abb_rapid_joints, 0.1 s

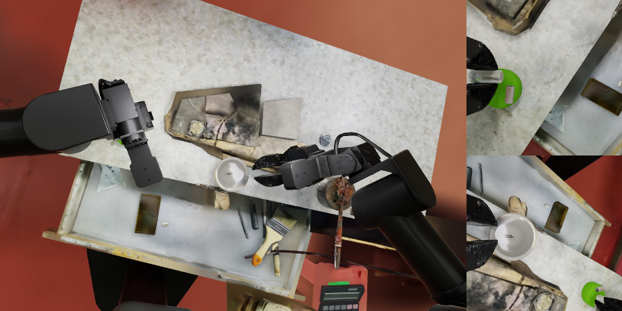R joints -83 -72 91 -121 -25 16 70, 331 -170 114, -22 45 -87, 89 45 0, 17. L joints -71 53 -84 -123 -19 13 -87, 367 137 64, 0 0 -100, -54 84 0, 15. Camera 297 73 860, 8 -22 -97, 22 -95 23
T_ROB_R: MoveAbsJ [-82.9,-71.6,90.8,-121.2,-25.4,15.5,70.0], vmax, fine, tool0;
T_ROB_R: g_MoveTo 17.4;
T_ROB_L: MoveAbsJ [-71.1,52.5,-84.0,-122.9,-18.6,12.7,-86.8], vmax, fine, tool0;
T_ROB_L: g_MoveTo 14.9;

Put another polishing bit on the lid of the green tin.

T_ROB_R: g_MoveTo 17.7;
T_ROB_L: MoveAbsJ [-69.8,52.0,-85.3,-122.3,-20.5,13.5,-85.2], vmax, fine, tool0;
T_ROB_L: g_MoveTo 8.6;
